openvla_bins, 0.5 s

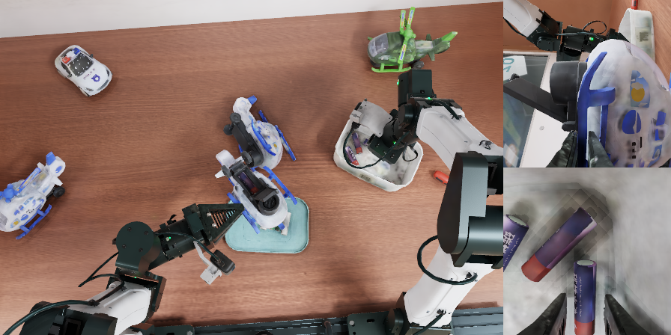R 283 -51 944, -12 15 98, 57 -80 20, 23. L -26 78 746, 90 -41 18, -2 36 93, 5. Camera 900, 0 -32 -95

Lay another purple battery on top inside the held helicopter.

128 128 130 129 127 126 43 128 128 128 128 128 128 0
